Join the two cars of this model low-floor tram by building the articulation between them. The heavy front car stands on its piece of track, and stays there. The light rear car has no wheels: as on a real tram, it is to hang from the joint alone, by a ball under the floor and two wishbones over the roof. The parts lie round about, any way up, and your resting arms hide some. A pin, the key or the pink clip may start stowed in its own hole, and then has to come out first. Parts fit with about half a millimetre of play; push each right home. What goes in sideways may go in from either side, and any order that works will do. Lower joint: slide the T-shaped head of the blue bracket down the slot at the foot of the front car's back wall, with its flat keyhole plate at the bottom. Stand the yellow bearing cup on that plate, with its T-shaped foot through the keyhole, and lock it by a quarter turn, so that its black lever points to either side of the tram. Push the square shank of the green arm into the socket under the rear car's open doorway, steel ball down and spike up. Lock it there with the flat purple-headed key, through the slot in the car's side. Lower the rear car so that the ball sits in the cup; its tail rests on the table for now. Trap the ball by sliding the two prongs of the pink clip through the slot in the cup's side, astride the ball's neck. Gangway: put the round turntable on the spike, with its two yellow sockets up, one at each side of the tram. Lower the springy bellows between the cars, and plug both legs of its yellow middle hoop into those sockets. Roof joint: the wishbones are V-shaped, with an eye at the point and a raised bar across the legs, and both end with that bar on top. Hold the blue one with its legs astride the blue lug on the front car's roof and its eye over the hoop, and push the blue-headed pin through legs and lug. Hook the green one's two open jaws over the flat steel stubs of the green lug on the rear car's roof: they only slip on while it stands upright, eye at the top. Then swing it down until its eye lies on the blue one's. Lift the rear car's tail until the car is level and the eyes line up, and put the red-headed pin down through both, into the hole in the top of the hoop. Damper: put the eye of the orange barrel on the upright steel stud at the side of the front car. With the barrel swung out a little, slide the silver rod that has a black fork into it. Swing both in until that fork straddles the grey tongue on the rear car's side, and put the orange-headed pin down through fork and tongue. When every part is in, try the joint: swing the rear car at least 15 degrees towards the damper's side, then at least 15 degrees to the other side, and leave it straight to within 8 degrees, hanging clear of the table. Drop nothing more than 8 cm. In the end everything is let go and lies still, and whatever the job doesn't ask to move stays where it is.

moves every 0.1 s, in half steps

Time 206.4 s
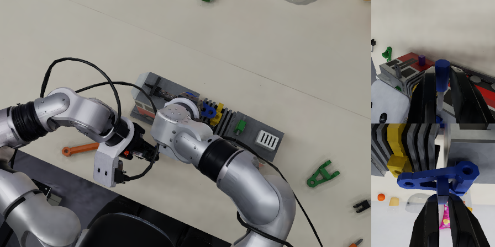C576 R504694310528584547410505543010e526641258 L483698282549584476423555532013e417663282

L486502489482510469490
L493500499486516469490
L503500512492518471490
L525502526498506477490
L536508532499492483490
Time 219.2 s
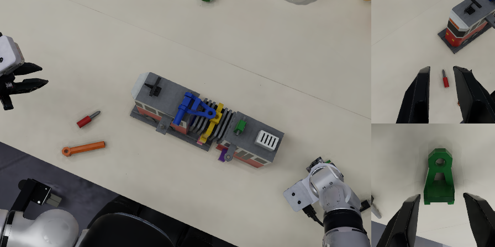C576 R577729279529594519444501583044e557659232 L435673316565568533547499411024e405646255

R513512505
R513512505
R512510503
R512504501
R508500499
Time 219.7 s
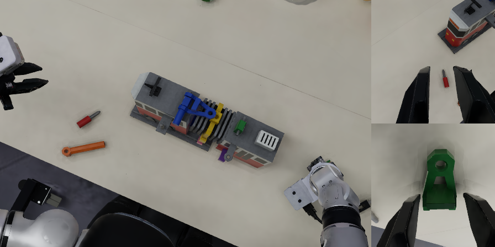C576 R578731279530593519445500583044e556660234 L435673316565568533547499411024e405646255

R506498499
R506498499
R506498499
R504498500
R504498500
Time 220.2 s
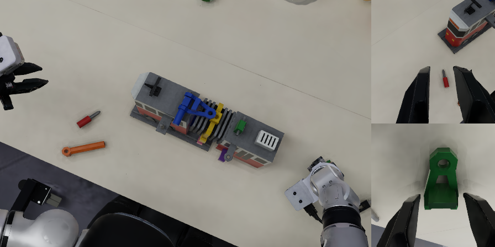C576 R578731279531593519444501583044e556660234 L435673316565568533547499411024e405646255

hold
hold
hold
R501500502500500500460
R501500502500500500460
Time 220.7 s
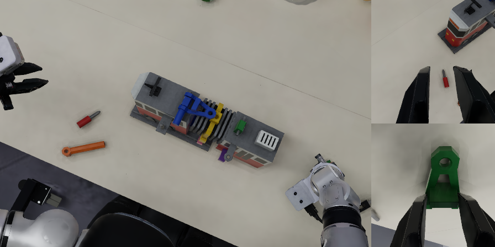C576 R579731279531593519444502583028e556660234 L435673316565568533547499411024e405646255

R498500501500500500470
R498500501501500502475
R498500501501500502475
R498500501500500500475
hold
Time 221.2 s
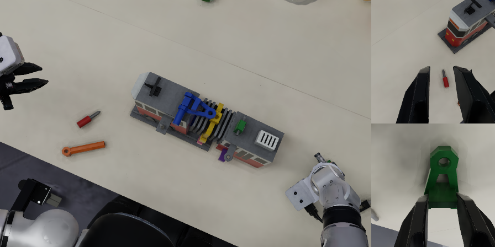C576 R579731279531593519444501583026e556660234 L435673316565568533547499411024e405646255

hold
hold
hold
R500480500
R500460500
R489444500501508508490
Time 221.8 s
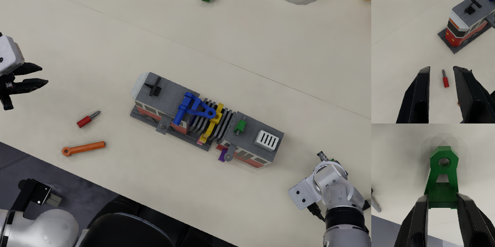C576 R579726280532593519445502583026e557658233 L435673316565568533547499411024e405646255

R476442504502516519490
R453430512503530536490
R438416518503540547490
R421402528504548559490
R408398534503552566490
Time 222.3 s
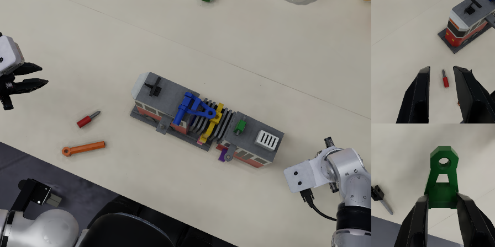C576 R569709282510598515469489595026e556652232 L435673316565568533547499411024e405646255

R400400540504550573490
R396402541505548576490
R400412540507544580490
R400416542506540583490
R404426540507534585490
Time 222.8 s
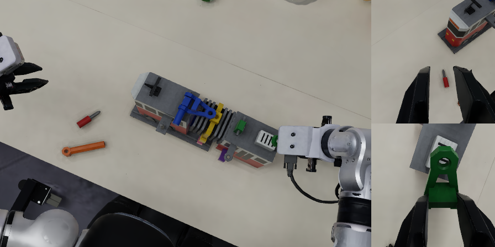C576 R549691290463591521512483598026e555650234 L435673316565568533547499411024e405646255

R408430540507530586490
R420444533509526586490
R426450530512522587490
R439464525515516583490
R448468521515512579490
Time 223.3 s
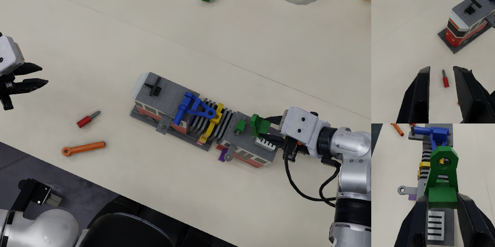C576 R534685295423554534537495593026e556655234 L435673316565568533547499411024e405646255

R463476516518508566490
R473480514519504559490
R484486509518502547490
R494488507516502537490
R500498504511502521490
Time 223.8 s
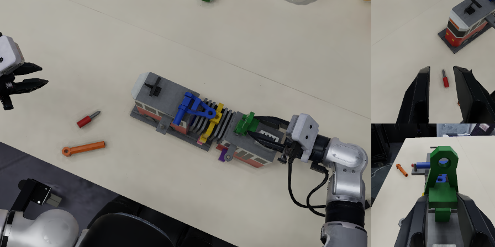C576 R530686296410521539540502592026e556665234 L435673316565568533547499411024e405646255

R499510507509502511490
R501506506506502504490
R500498504505502502490
R502492504
R501492502
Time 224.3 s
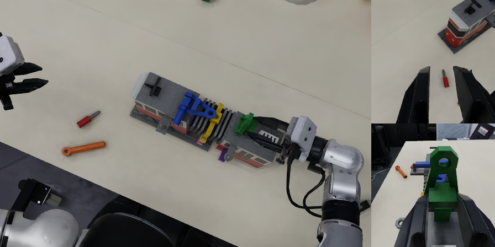C576 R529688297410518539540501592025e556667235 L435673316565568533547499411024e405646255

R501492502
R501492502
R501494502
R501494502
R501496502
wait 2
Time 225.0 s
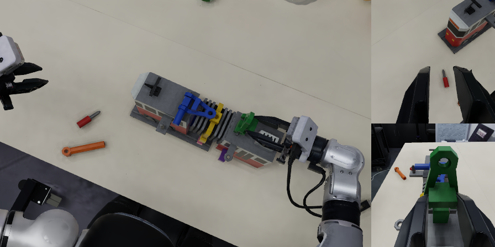C576 R529687297410517540541500591025e556667235 L435673316565568533547499411024e405646255

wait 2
R500504500
R500506500
R500508500
R501508502501500502490
R501510502
R501510502
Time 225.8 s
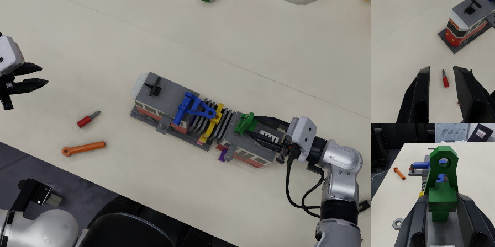C576 R529689297410516541541501591025e555669236 L435673316565568533547499411024e405646255

R500510500
R500510500
R498512501
R498512501
R500510500
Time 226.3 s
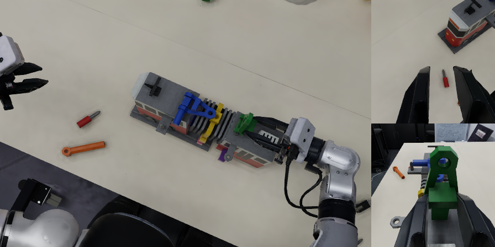C576 R529691297410516541541501591025e555670236 L435673316565568533547499411024e405646255

R500506500
R500504500
hold
hold
hold
hold
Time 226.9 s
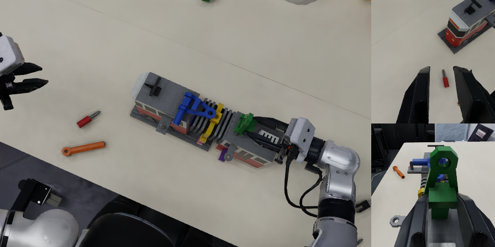C576 R529691298410516541541500591025e555670236 L435673316565568533547499411024e405646255

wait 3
R499508498
R497512499
R497514499
R500514500
R499512498
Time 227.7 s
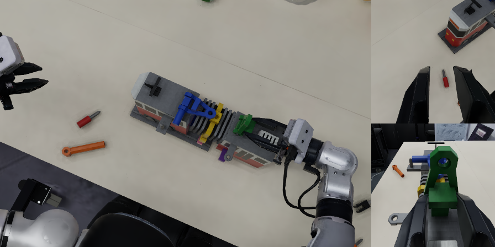C576 R529693298410516541541501591025e554671237 L435673316565568533547499411024e405646255

R500506500
hold
hold
R498500501491500484490
R495500502484500468490
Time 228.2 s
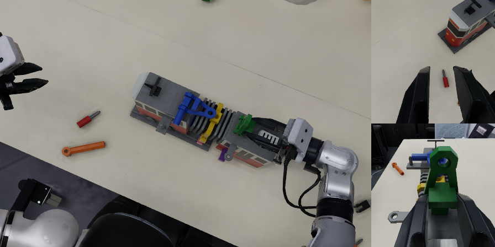C576 R529693298411521540541500591025e555670237 L435673316565568533547499411024e405646255

R491502500480500459490
R491504500479500457490
R493508499476500456490
R493510499476502456490
R495510498476502456490
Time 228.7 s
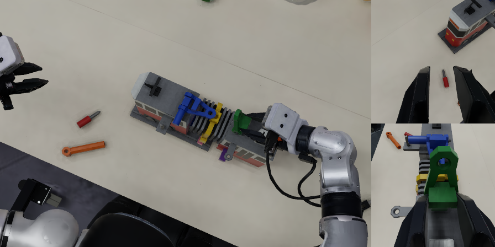C576 R527691299421550535541499591026e555658236 L435673316565568533547499411024e405646255

R497510497476502456490
R499512498476504456490
R497512499476504456490
R497512499475502454490
R499516498475502454490
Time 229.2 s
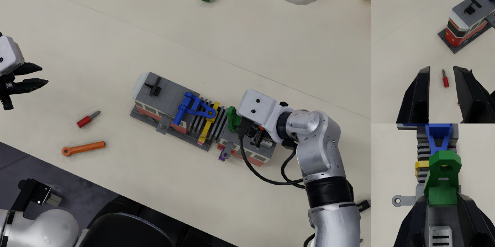C576 R525690300444579525541499591026e550648241 L435673316565568533547499411024e405646255

R505518498475504454490
R507520495475506454490
R507520497475506452490
R505520498475504452490
R507522497475504452490
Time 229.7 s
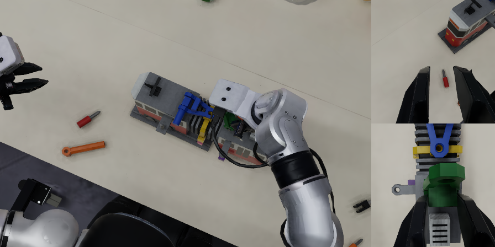C576 R523690300473595513541499591026e541641249 L435673316565568533547499411024e405646255

R509524496475506452490
R507526497477504453490
R504526498477502453490e436512543
R504526498484500470490
R504524498491498484490
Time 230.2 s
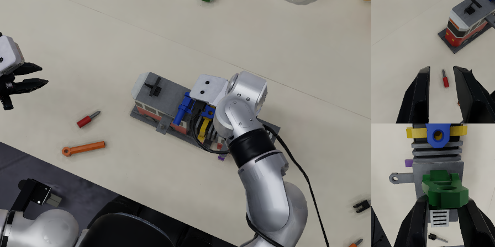C576 R524691300502600501545498589026e529639256 L435673316565568533547499411024e405646255

R501524497494496496490
R501522497494498496490
R499522498494498496490
R499522498495496498490
R501522497497496497490
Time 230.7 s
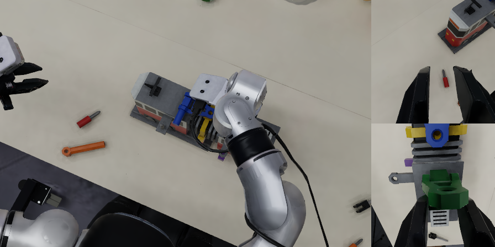C576 R524691301502600500545499589026e529640257 L435673316565568533547499411024e405646255

R501522497497496497490
R501522497497496497490
R499522498
R499522498
R499522498
R499522498
R501518497497498499490
R503514497
R503510497498500501490
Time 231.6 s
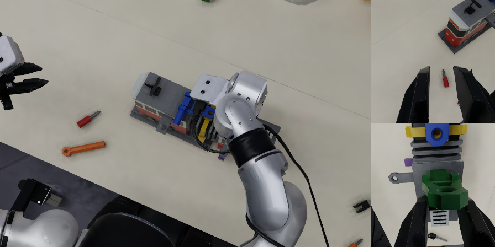C576 R524691300502600501545499590026e529640256 L435673316565568533547499411024e405646255

R502506495498502501490
R502504495499502503490
R504500494502504504490
R507502495503502507490
R508504494505502511490
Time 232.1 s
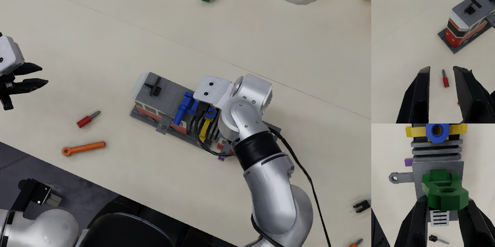C576 R525691300499600502546499589026e532640255 L435673316565568533547499411024e405646255

R509504496506500513490
R507504495506498513490
R507502497506498515490
R507502495506498515490
R504502498508498514490
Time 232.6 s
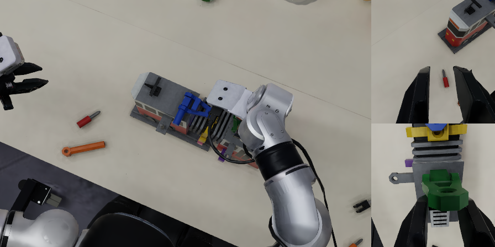C576 R528693298489599506547500588026e538641251 L435673316565568533547499411024e405646255

R502502499508498514490
R500500500508498514490
R500500500508498514490
R500502500506498515490
R502502499508498514490
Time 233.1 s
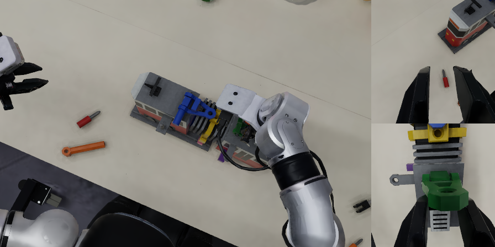C576 R529693297478597510546501589026e543642248 L435673316565568533547499411024e405646255

R504502500508498514490
R506502499507500512490
R504502500507500512490
R504502500507502510490
R504502500507502512490
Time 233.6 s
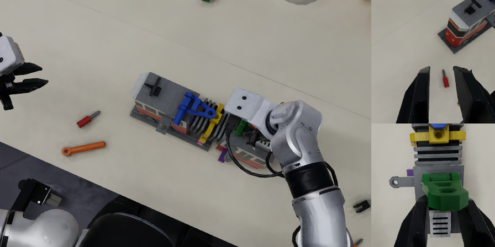C576 R529694297468594515545501589026e547644245 L435673316565568533547499411024e405646255

R504502500506502513490
R503502501506500513490
R503502501505500511490
R503500501505502507490
R503502501
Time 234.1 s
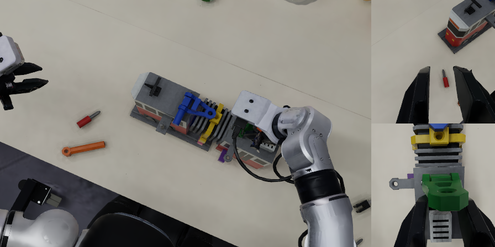C576 R530695297461590518545501589026e549646243 L435673316565568533547499411024e405646255

R501504502
R501504502
R503504501
R503504501
R503504501
R503504501
R503504501
R503504501
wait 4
R500502500493502490490
R497502499489502481490
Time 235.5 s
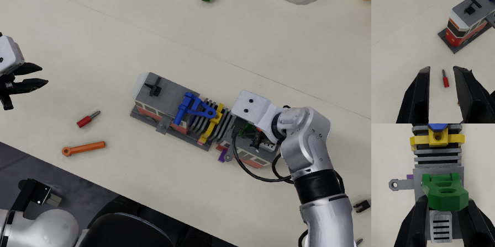C576 R530695297463591518546501589026e549646243 L435673316565568533547499411024e405646255

R502502499486502473490
R501502497486500473490
R500500500489500474490
R500500500489500474490
R500500500486500473490
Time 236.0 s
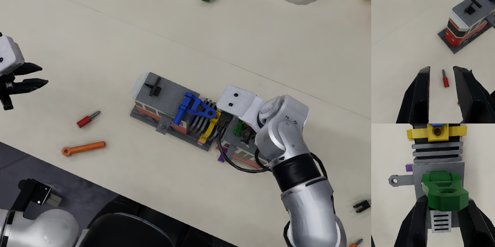C576 R529694297481598510548500588026e543642248 L435673316565568533547499411024e405646255

R503500501486500473490
R503500501486498473490
R503500501489498474490
R502500499489498474490
R502500499489500474490
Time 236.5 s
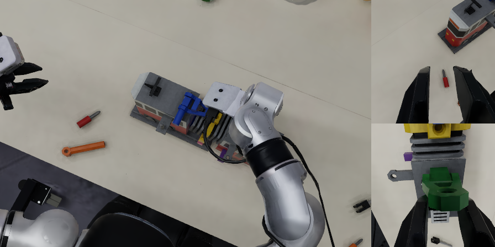C576 R528694298500600501547499588026e534640254 L435673316565568533547499411024e405646255

R503500501486500473490
R503500501486500473490
R503500501489500474490
R500500500487498475490
R503502501490498482490
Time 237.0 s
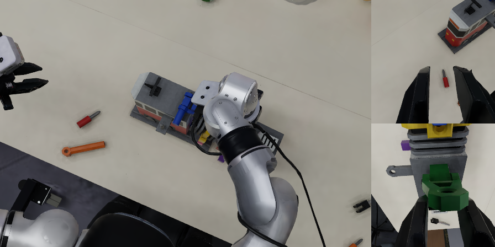C576 R527693298518598493547498588026e526640258 L435673316565568533547499411024e405646255

R504502500494500492490
hold
hold
hold
R502502499499498498509
R499502498500500500500
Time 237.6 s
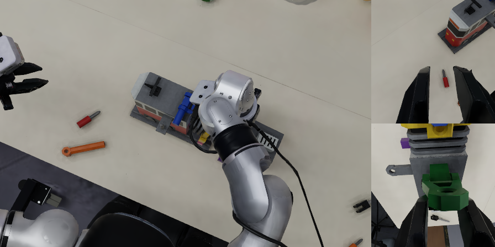C576 R527693298520598492547498588026e524641259 L435673316565568533547499411024e405646255

hold
R497502499
R496502500
R494502501499500503500
R492502501
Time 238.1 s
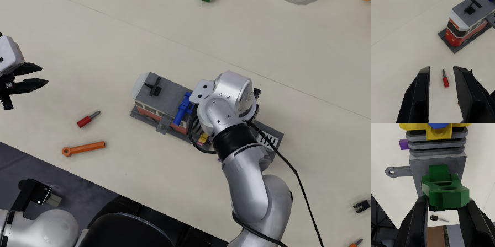C576 R527693298520598493547497588026e524641259 L435673316565568533547499411024e405646255

R490504502500500504500e487494501
R488504503499498507500e487492499
R489504500499498507500
R493502499
hold
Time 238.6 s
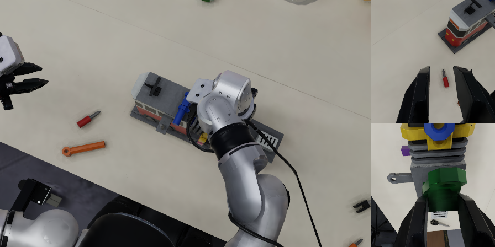C576 R525694299517598494547498588026e523640259 L435673316565568533547499411024e405646255

hold
hold
R497500499499500503500
R494502501502500504500
R492502501502500505500
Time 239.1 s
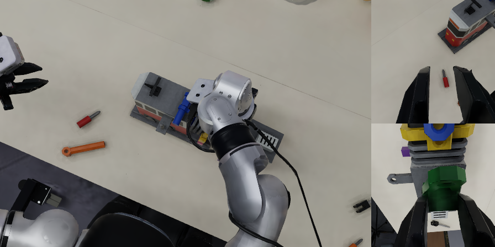C576 R525694299516599494547498588026e523640259 L435673316565568533547499411024e405646255

R491504504502500505500
R487504506503498507500
R485506506503498507500
R483506505503498507500
R481508506503496507500
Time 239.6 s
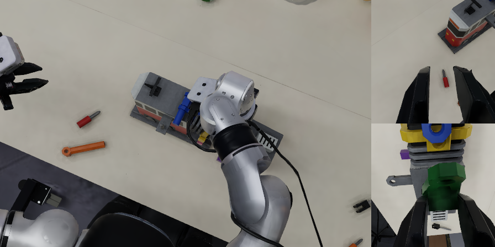C576 R525694300514599496549497587027e523640259 L435673316565568533547499411024e405646255

R482508504501496508500
R484508503501494506500
R486510502500494504500
R486510502500494504500
R486510502500494504500
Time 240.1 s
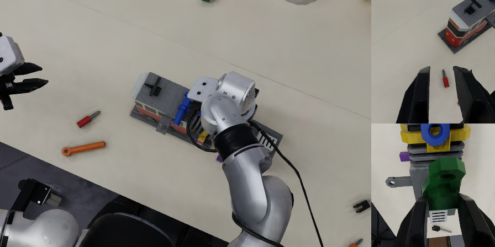C576 R524694300512599497550497587027e524640258 L435673316565568533547499411024e405646255

R486510502499494503500
R486510502497494503500
R487508501499496503500
R490508502
R489508500
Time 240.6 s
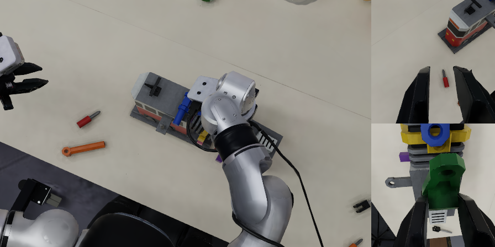C576 R524694300512599497550497587027e524640258 L435673316565568533547499411024e405646255

R487508501499494503500
R487508501499494503500
R487506501499494503500
R487506501499494503500
R487508501499494503500
R487506501499494503500
R487506501499496503500
R487506501
R489506500
R490506502
R490506502500496504500
R490506502
R490506502
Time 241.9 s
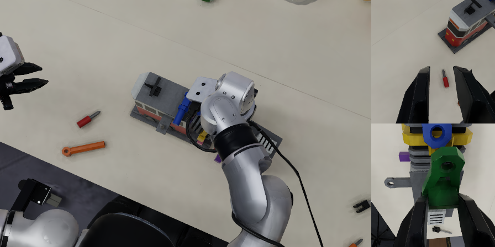C576 R524695300511599497549497587027e524640259 L435674316565568533547499411024e405646255

R490506502
R490506502
R490506502
R490504502
R490504502
R490504502
R490504502
R490504502
R496500500500498500514
R501496497499500498511
R507494497501502497505
R509492500
